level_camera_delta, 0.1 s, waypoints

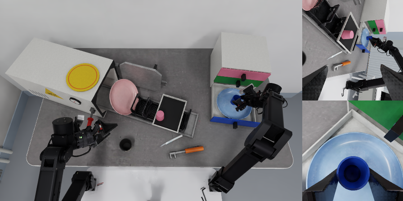R 464 891 420, -33 82 47, 83 0 56, 43. L -162 708 199, 75 49 43, 48 -86 15, 81. Camera 982, 0 91 42, 100 0 0

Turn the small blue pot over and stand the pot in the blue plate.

R501525501499500501494 L474497487508497513501
